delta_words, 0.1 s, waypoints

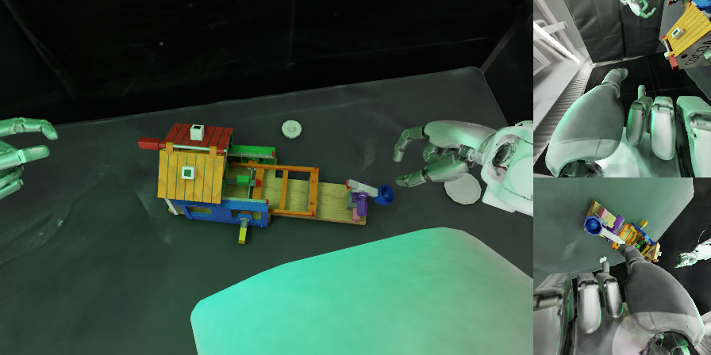R 236 632 305, -50 86 -12, -10 -20 -98, 38, tips -49 -71 200, -46 -117 200, -25 -78 97, -5 -81 92, 14 -86 82. L -304 487 270, 98 13 16, -20 56 81, 40, tips -49 71 197, -48 119 197, -27 76 99, -5 78 94, 13 84 84. Camera 799, 0 91 42, 100 0 0

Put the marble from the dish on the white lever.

R left 11 up 39 away 22 tipnear 13 cw 4 tipleft 18 open 2t500500500i500501500m500500500 L right 0 tipaway 0 open 1t500501500i501498500l500500500
